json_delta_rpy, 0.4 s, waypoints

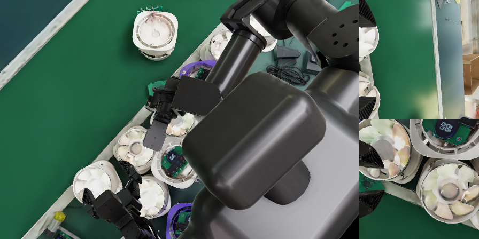R 280 -21 124, 17 7 -98, 91 37 18, 37. L 266 220 200, 80 -13 -59, -15 -99 2, 105. Camera 107 85 1187, 10 -12 -99, -75 -66 0

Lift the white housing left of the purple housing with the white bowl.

{"right": {"position": {"x": 1.2, "y": 3.2, "z": -9.3}, "rotation": {"roll": 0.1, "pitch": 0.0, "yaw": 0.1}, "grip": 0.34}}
